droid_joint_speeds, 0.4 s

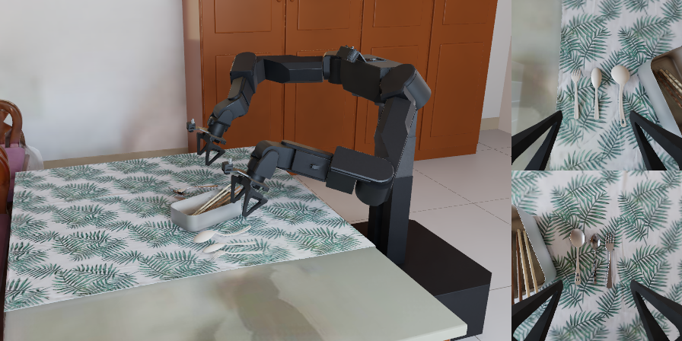R joints -86 30 103 -92 -107 -60 39, 549 -167 136, 42 -5 -90, 1 -100 6, 100. L joints 48 -36 -48 89 48 37 -75, 563 257 127, 49 0 -87, 1 -100 1, 98. Camera 1042 1681 782, -33 -88 -34, -94 35 0

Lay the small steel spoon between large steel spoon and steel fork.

[0.01, 0.01, 0.00, -0.01, 0.00, -0.01, -0.01, 0.00, 0.00, 0.00, 0.00, 0.00, 0.00, 0.00, 0.00, 0.00]
